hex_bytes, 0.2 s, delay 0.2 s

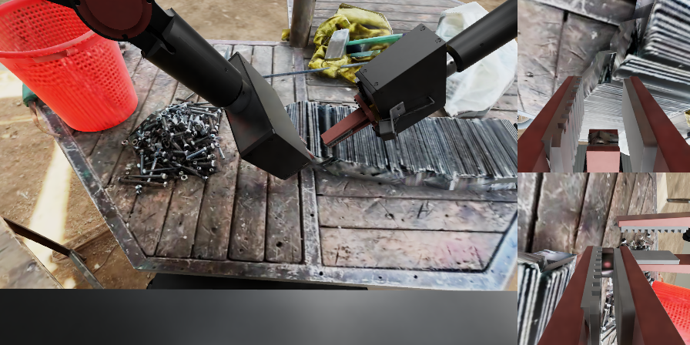R 118 295 261, -76 61 -23, -58 -79 -19, 5. L 71 308 246, 58 79 18, -30 0 96, 19. Base. Head 0 57. Camera 417, 0 84 55, 100 -1 0

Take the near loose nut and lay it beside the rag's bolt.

6FA7B378681678B883F97800800800800800800B97800800800800800
